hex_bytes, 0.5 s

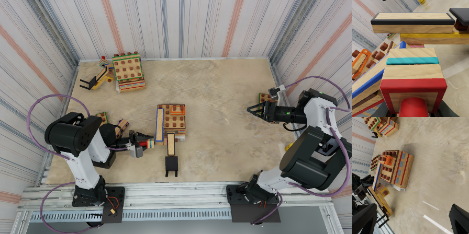R 296 658 396, -77 49 40, 61 75 25, 70. L -112 782 326, 97 16 20, 4 67 -74, 31. Camera 845, -1 87 49, 100 1 0

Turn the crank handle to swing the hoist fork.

8008008008008007F83CB7FD8077FE7FB7FB7F287F
